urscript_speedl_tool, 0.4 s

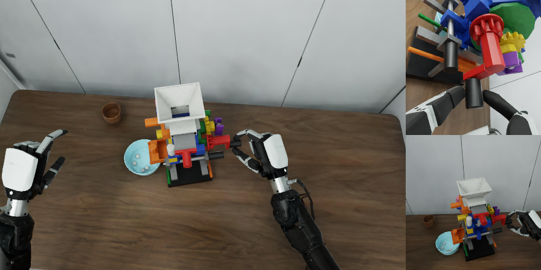R 92 851 388, -79 45 42, -1 -70 72, 20, tips -2 136 179, -6 173 176, -16 123 108, -30 128 112, -51 130 118. L -350 758 333, 51 59 63, 29 -80 52, 74, tips 53 114 170, 50 208 163, 39 129 100, 54 131 101, 76 130 103. Camera 1005, 0 90 44, 100 0 0

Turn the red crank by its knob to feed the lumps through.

speedl(in_tool([0.003, 0.002, 0.001, -0.03, 0.02, -0.01]), a=5) # right
rq_move(139) # right
set_thumb([-0.009, -0.018, 0.005]) # right
set_index([-0.002, 0.022, 0.005]) # right
set_middle([0.000, 0.000, 0.000]) # right
set_ring([0.000, 0.000, 0.000]) # right
set_little([0.000, 0.000, 0.000]) # right
speedl(in_tool([0.000, 0.000, 0.000, 0.00, 0.00, 0.00]), a=5) # left
rq_move(50) # left
set_thumb([0.000, 0.000, 0.000]) # left
set_index([0.000, 0.000, 0.000]) # left
set_middle([0.000, 0.000, 0.000]) # left
set_ring([0.000, 0.000, 0.000]) # left
set_little([0.000, 0.000, 0.000]) # left
